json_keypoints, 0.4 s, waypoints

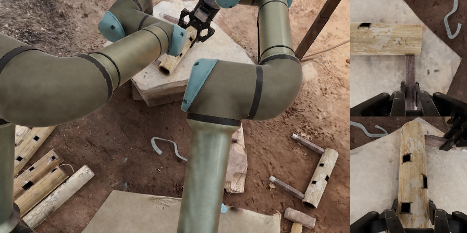R 795 -26 28, -25 42 -87, 38 87 31, 50. L 694 112 37, -1 -1 -100, -92 40 1, 15. Camera 51 -42 886, 44 3 -90, 10 -99 2
{"right": {"points": [825.4, -76.9, 133.0, 781.7, -57.1, 17.5, 808.3, 4.2, 39.4]}, "left": {"points": [695.7, 113.3, 156.6, 677.9, 118.9, 36.7, 710.5, 104.7, 36.5]}}

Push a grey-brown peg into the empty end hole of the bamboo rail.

{"right": {"points": [825.2, -76.9, 133.0, 776.5, -68.9, 13.2, 813.3, 16.1, 43.6]}, "left": {"points": [694.8, 113.2, 158.0, 658.9, 126.7, 38.2, 728.2, 96.8, 37.8]}}
